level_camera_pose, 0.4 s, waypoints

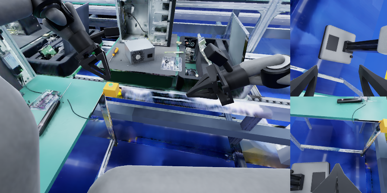R 129 280 294, -83 55 5, 7 1 100, 0. L -120 268 370, 53 80 -26, 20 -42 -88, 60. Base. Camera 469, 0 70 71, 100 0 0
R532570323417555505507501600000 L470567343553580474520458412060 B500500500

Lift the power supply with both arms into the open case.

R532561323417555505506501600000 L470557343553581475521459411060 B502500500
